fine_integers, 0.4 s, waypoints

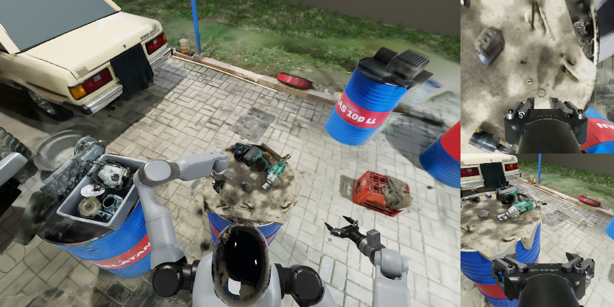R 302 -479 158, 77 27 -57, 35 -94 3, 102. L 497 99 35, 0 -1 -100, -87 50 -1, 32. Camera -107 26 1173, 62 2 -79, 4 -100 1
30222,-47915,15779,-26237,-4878,-13730,10180,49658,9935,3523,-15739,27181,-131,3211

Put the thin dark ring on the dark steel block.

30223,-47915,15779,-26237,-4878,-13730,10180,49352,9500,994,-15703,27171,-125,3159
